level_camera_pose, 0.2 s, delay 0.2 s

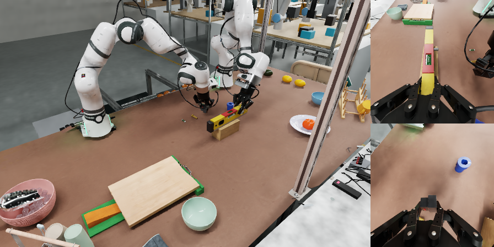R 115 792 1397, 12 93 35, 90 5 -43, 44. L 296 739 1255, -44 82 -36, -62 2 78, 33. Camera 857, -1 55 84, 100 1 0
R529698599512593535590505457044 L574685564456582464438502578033

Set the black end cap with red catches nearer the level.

R536697602525574562592501462004 L574685564456582464438502578000
